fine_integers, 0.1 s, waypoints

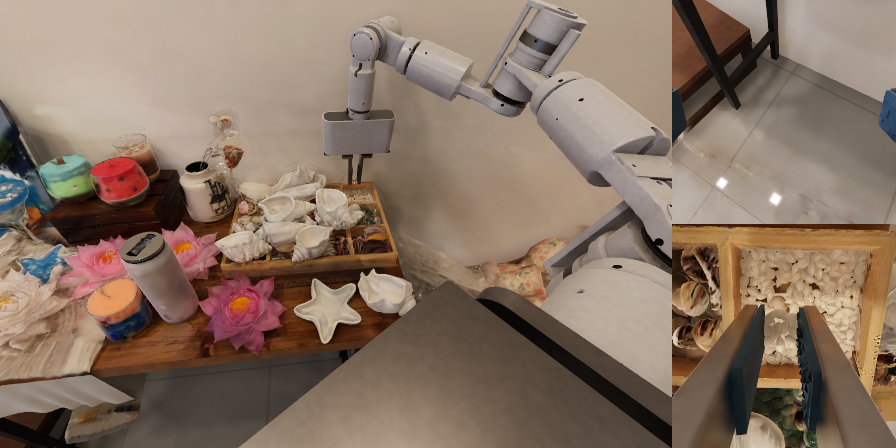R 536 -479 83, 10 -6 -99, -53 -85 0, 14. L 515 406 -263, 74 0 -67, 0 -100 0, 94. Base. Head -38 42. Camera 44 -35 510, 59 -46 -67, -61 -79 0
53584,-47938,8295,29828,-8601,1776,1438,51489,40563,-26341,-28737,89,-12674,9400,0,0,0,-6629,7318

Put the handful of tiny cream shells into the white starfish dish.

49532,-46375,12066,29770,-8700,1737,1040,51523,40600,-26299,-28727,87,-12683,9400,0,0,5,-6616,7317
